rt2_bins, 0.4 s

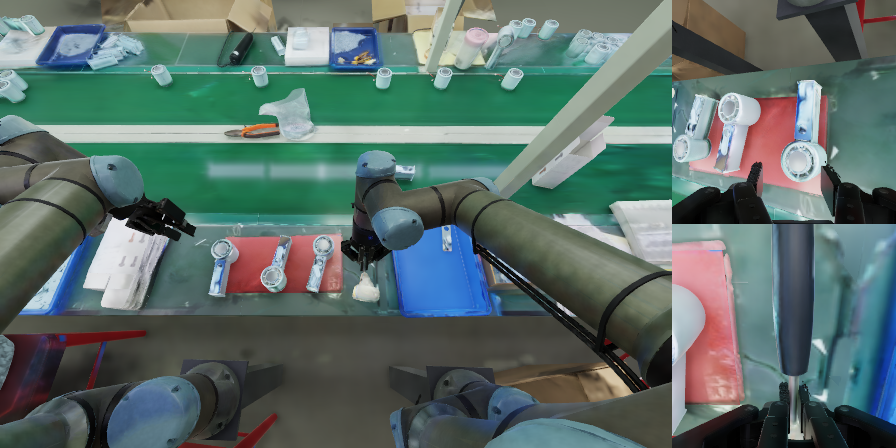R 321 -68 60, -35 -1 -94, 3 -100 0, 9. L 353 373 177, -15 -50 -85, -8 86 -50, 51. Camera 108 4 760, 43 1 -90, 3 -100 0

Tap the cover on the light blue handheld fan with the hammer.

0 128 128 120 128 128 128 255 128 128 128 128 128 128 109
